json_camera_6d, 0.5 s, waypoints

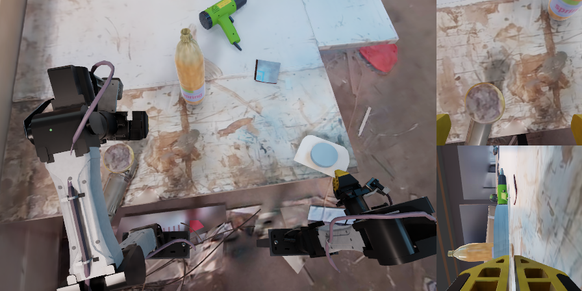R 376 88 816, -28 -85 45, 6 46 89, 1. L -238 -53 625, -3 -12 99, 100 0 3, 94. Camera 868, 1 -36 -93
{"right": {"position": [0.376, 0.088, 0.816], "rotation": [0.960, -0.270, 0.077, 0.057, 0.456, 0.888], "gripper": 0.001}, "left": {"position": [-0.238, -0.053, 0.625], "rotation": [0.005, -0.992, -0.125, 1.000, 0.002, 0.029], "gripper": 0.094}}

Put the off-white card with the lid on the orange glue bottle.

{"right": {"position": [0.348, -0.018, 0.744], "rotation": [0.826, -0.515, 0.230, 0.020, 0.434, 0.901], "gripper": 0.000}, "left": {"position": [-0.238, -0.053, 0.624], "rotation": [0.006, -0.992, -0.125, 1.000, 0.002, 0.029], "gripper": 0.094}}
